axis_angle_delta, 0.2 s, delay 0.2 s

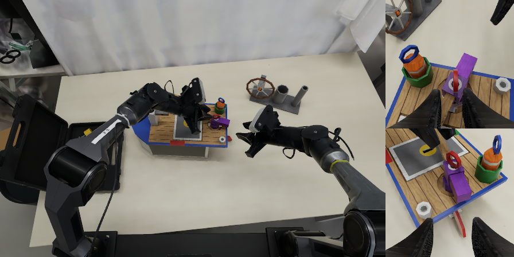R 325 -174 186, 45 62 -64, 80 -59 0, 35. L 387 -59 194, 13 -72 -68, -98 -18 -1, 21. Camera 0 -11 866, 45 0 -90, -3 -100 -1

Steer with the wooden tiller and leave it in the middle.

right position: 1.7 4.0 4.6; rotation: -0.87 0.15 0.47 11.1; gripper: 3.6
left position: -4.8 8.9 2.6; rotation: -0.33 -0.05 0.94 10.0; gripper: 2.2
